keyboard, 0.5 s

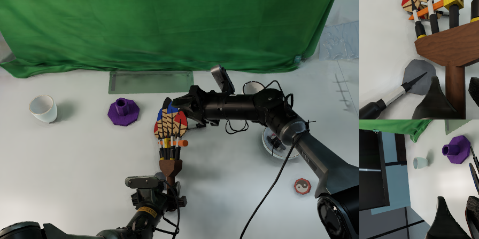R 12 615 404, -85 45 29, 44 89 -8, 31. L -17 782 255, 34 59 73, 92 -38 -12, 42. Camera 824, 1 86 51, 100 -2 0

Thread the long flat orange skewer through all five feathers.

R> x1 L> x1
